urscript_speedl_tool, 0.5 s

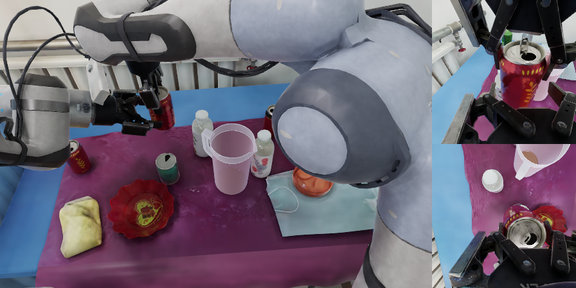R -157 521 574, 13 99 1, 5 0 -100, 67. L -166 553 566, 84 43 34, 38 0 -93, 88. Camera 818, -2 77 64, 100 2 0

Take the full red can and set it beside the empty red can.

speedl(in_tool([-0.001, -0.001, -0.001, 0.00, 0.00, 0.00]), a=5) # right
rq_move(176) # right
speedl(in_tool([-0.001, -0.001, 0.000, 0.00, 0.00, 0.00]), a=5) # left
rq_move(0) # left
